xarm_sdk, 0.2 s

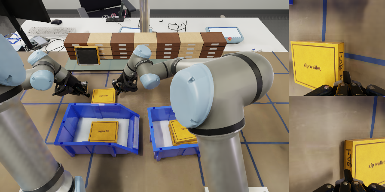R 589 146 45, -4 47 -88, -7 88 47, 0. L 575 316 43, 4 -47 -88, -6 88 -47, 0. Camera 0 0 759, 62 0 -78, 0 -100 0
right.set_servo_cartesian([589.0, 146.3, 44.9, 152.1, 0.0, -175.6])
right.set_gripper_position(0)
left.set_servo_cartesian([575.4, 315.7, 43.2, -152.1, 0.1, -175.8])
left.set_gripper_position(0)

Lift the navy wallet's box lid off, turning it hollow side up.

right.set_servo_cartesian([587.4, 148.2, 32.8, 152.1, -0.2, -175.6])
left.set_servo_cartesian([575.0, 312.8, 32.2, -152.1, 0.0, -175.9])
